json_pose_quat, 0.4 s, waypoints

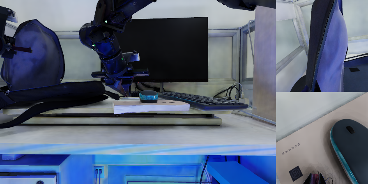R 495 17 107, 64 -25 -73, -36 -93 1, 9. L 509 382 246, 97 23 8, 24 -96 -16, 5. Camera -35 -19 131, 100 1 -4, 0 -100 0
{"right": {"position": [0.495, 0.017, 0.107], "rotation": [0.074, 0.915, -0.166, 0.361], "gripper": 0.009}, "left": {"position": [0.509, 0.382, 0.246], "rotation": [0.143, -0.677, -0.025, -0.722], "gripper": 0.005}}

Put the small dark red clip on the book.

{"right": {"position": [0.500, 0.015, 0.094], "rotation": [0.076, 0.909, -0.171, 0.372], "gripper": 0.000}, "left": {"gripper": 0.000}}
